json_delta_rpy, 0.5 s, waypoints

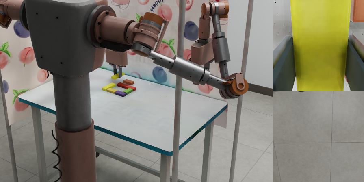R 260 -488 325, -1 -1 -100, 100 -2 -1, 78. L 624 227 53, 7 -1 -100, -3 -100 1, 30. Camera -1244 -1203 1015, 75 52 -41, 57 -82 0

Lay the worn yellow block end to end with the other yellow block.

{"right": {"position": {"x": -0.2, "y": -0.2, "z": 0.0}}, "left": {"position": {"x": 0.1, "y": -2.8, "z": -13.1}, "rotation": {"roll": -0.1, "pitch": 0.1, "yaw": 0.2}, "grip": 0.29}}
